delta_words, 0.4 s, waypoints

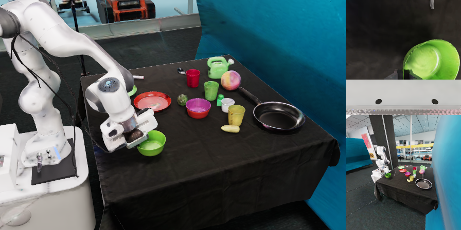R -141 740 893, 21 97 12, 85 -24 47, 2. Camera 850, 0 57 82, 100 1 0

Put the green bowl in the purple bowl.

R left 2 up 15 away 13 tipleft 1 close 2
